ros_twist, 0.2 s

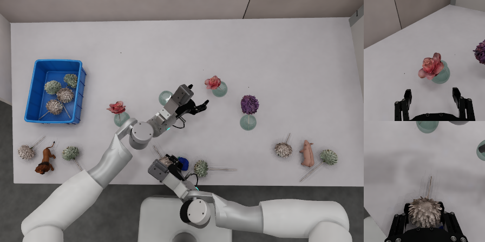R 371 44 36, 59 45 -67, 72 -67 20, 47. L 595 -82 91, 61 -69 -39, -74 -67 0, 72. Camera 295 -15 895, 25 -1 -97, -4 -100 0

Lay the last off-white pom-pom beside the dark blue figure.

right_twist: {linear: {x: 0.004, y: 0.005, z: -0.012}, angular: {x: 0.00, y: 0.00, z: 0.00}}
right_gripper: {position: 0.018}
left_twist: {linear: {x: -0.002, y: 0.001, z: 0.004}, angular: {x: 0.00, y: 0.00, z: 0.00}}
left_gripper: {position: 0.072}
